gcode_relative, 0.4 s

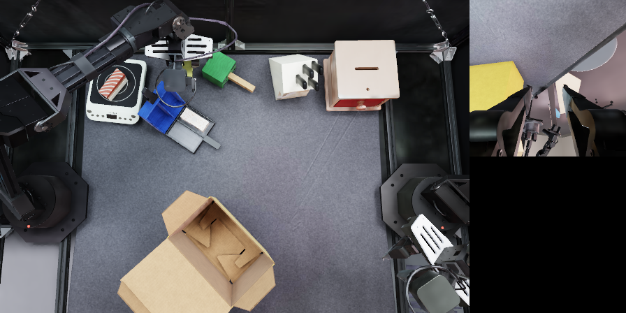R -118 -305 231, -28 39 -88, -81 -58 0, 34. L 349 121 70, -2 1 -100, 1 -100 -1, 25. Camera -3 -1 857, 14 0 -99, 0 -100 0

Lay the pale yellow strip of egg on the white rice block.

T1 G91 G1 X0.0 Y0.8 Z0.5 A0.0 B0.0 C0.0 S33.7
T2 G91 G1 X-41.6 Y-13.9 Z5.1 A0.1 B0.7 C15.8 S0.0
